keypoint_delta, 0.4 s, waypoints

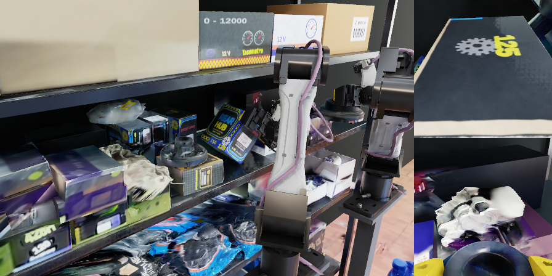R 427 212 989, -39 12 91, 92 1 39, 52. L 135 306 944, -60 12 79, 63 67 38, 77. Camera 420, 0 34 94, 100 0 0

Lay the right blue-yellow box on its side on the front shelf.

R500500500516500507484500493 L547503467419480451509460488
